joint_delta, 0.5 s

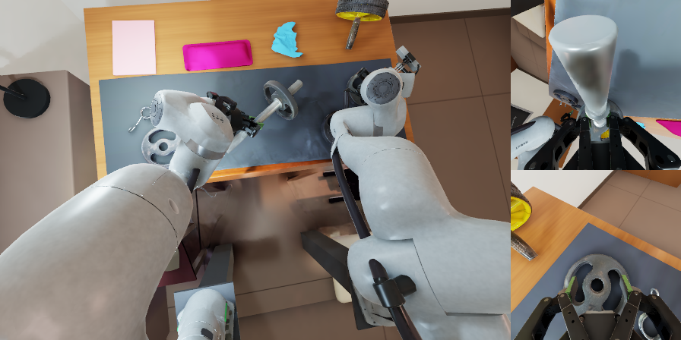R joints 50 61 -53 -110 24 168 54, 703 -403 46, 37 -54 -76, -81 -58 1, 83. L joints 5 32 -20 -114 -57 144 -93, 601 56 74, 7 -66 -75, 77 51 -38, 28. Camera 396 136 737, 7 -8 -99, -14 -99 7

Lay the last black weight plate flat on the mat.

R406320612540519348380501 L500500500500500500500472
